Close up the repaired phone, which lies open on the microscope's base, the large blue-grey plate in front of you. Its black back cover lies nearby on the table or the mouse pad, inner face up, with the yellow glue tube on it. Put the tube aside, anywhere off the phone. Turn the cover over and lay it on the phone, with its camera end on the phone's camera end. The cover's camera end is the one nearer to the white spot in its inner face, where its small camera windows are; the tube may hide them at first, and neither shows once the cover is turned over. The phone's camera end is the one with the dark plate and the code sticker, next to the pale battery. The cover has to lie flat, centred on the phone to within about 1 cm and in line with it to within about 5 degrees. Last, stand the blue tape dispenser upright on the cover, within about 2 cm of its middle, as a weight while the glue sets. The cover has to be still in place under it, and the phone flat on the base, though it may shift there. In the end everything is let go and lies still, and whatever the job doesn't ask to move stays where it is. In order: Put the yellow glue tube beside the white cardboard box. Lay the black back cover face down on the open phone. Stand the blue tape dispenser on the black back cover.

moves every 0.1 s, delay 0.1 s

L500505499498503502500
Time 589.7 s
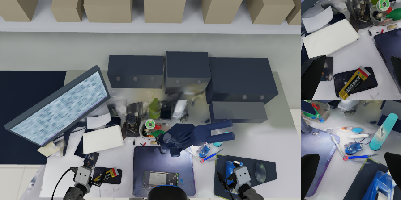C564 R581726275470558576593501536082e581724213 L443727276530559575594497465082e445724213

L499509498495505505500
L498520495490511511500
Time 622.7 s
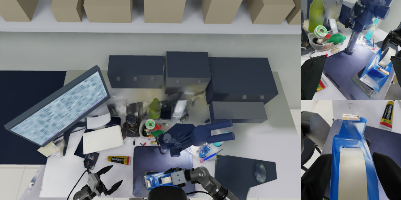C564 R518753263419558488480492598051e585725233 L465734270580509559559469425082e438704208

R503504500
R502503500
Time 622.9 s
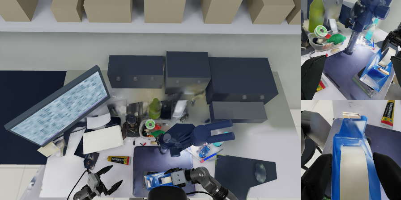C564 R518754264420558488480493598051e585725233 L465734270580509559559469425082e438704208

hold
hold
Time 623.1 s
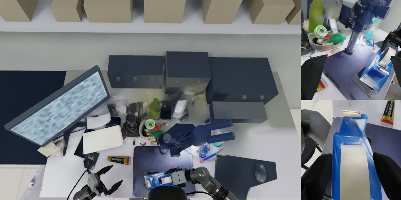C564 R519754264420559488481493598051e585725233 L465734270580509559559469425082e438704208

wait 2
R504495500
R508490501
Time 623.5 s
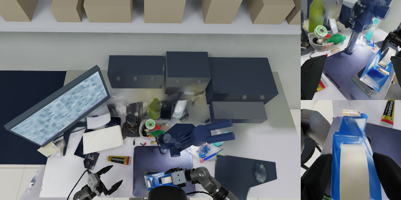C564 R519754264420559488480493598051e585724233 L465734270580509559559469425082e438704208

R518479502
R523469502
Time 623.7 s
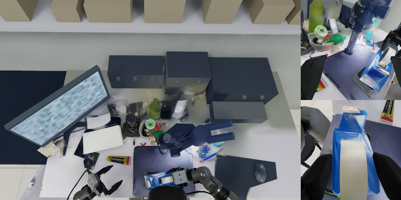C564 R522752264421560488481493598051e587722232 L465734270580509559559469425082e438704208

R530467502
R532468503
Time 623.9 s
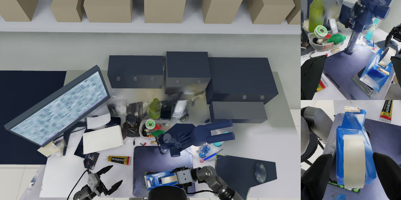C564 R527747264421560488480494598051e589718230 L465734270580509559559469425082e438704208

R527475503
R521481505
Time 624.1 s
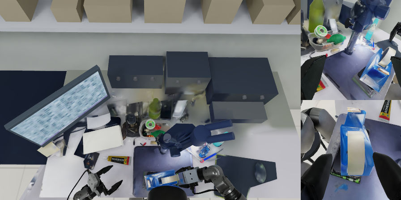C564 R532744264421560487480494598051e590715228 L465734270580509559559469425082e438704208

R511489504
R506494503e503491500
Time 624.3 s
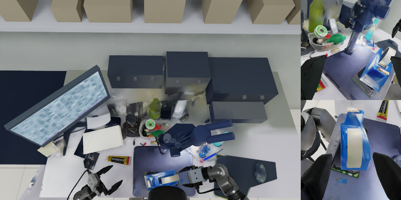C564 R535742264421560488480493598051e591714227 L465734270580509559559469425082e438704208

R502496502e503492502
R500497502
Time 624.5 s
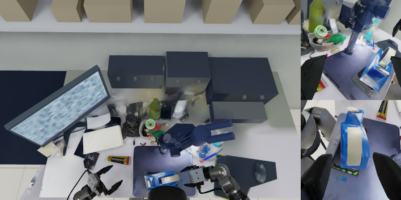C564 R536741264421560488479493598051e591712227 L465734270580509559559469425082e438704208

R499497502
R500498502
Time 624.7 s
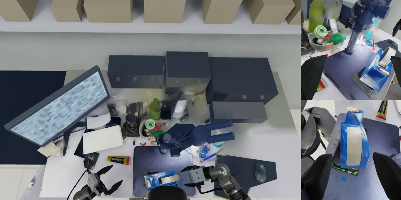C564 R536741264420559488479492598051e592712227 L465734270580509559559469425082e438704208

R500499502
hold
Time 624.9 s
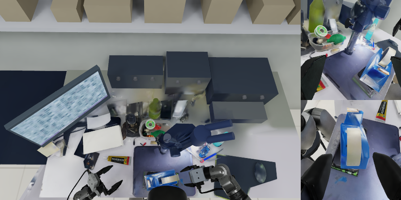C564 R536741265420559488480493598051e592712227 L465734270580509559559469425082e438704208

hold
hold
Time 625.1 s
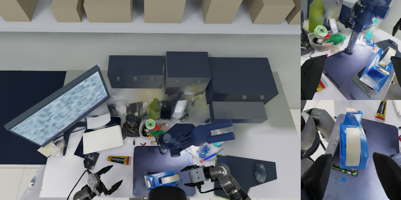C564 R536740265420559488480493598051e592712227 L465734270580509559559469425082e438704208

hold
hold
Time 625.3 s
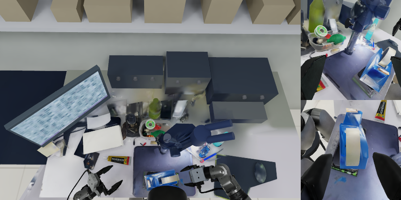C564 R536740265420559488480492598051e592712227 L465734270580509559559469425082e438704208

hold
hold
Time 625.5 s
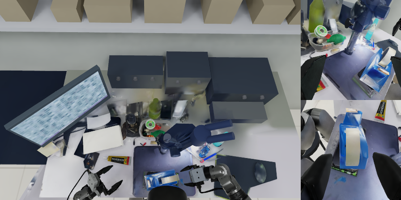C564 R536740265420559488480492598051e592712227 L465734270580509559559469425082e438704208

hold
hold
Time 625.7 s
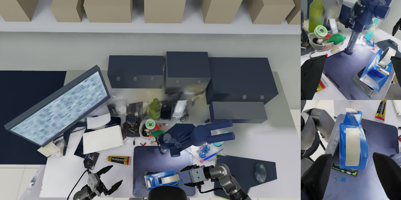C564 R536740265420559488480492598051e592712227 L465734270580509559559469425082e438704208

hold
hold
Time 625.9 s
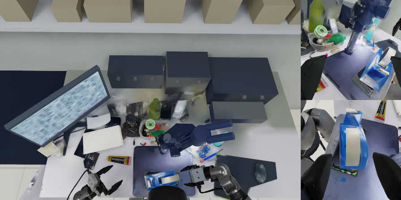C564 R536740265420559488480492598051e592712227 L465734270580509559559469425082e438704208

hold
hold
